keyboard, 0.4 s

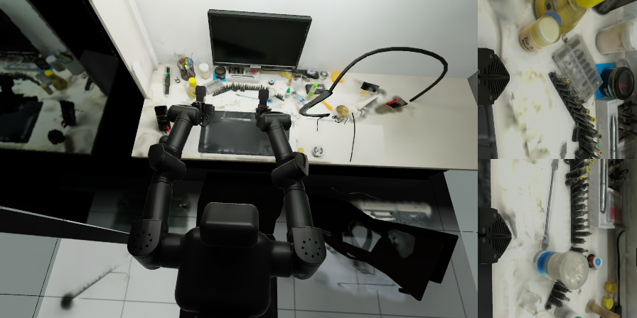R 144 1151 756, 4 77 64, 100 0 -6, 0. L -142 1151 772, 12 80 59, 99 -3 -16, 0. Camera 1170, 1 93 37, 100 -2 0

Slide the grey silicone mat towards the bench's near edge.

R> a12 s28 k2 L> a12 f1 s25 k4 e2 j1
